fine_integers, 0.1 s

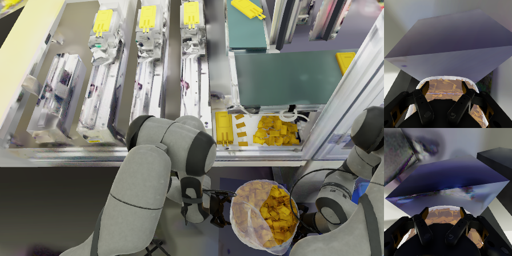R 235 -288 362, 12 55 -82, -97 22 1, 88. L 285 -57 384, -14 -71 -69, 98 -20 0, 88. Camera 10 18 1558, 53 7 -85, -1 -100 -9
23533,-28822,36165,-16362,20565,5162,8840,28503,-5692,38381,19455,15827,-8225,8840

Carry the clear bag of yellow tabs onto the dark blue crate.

24527,-25439,36777,-15716,19833,5319,8840,28861,-9415,37697,19119,14984,-8731,8840
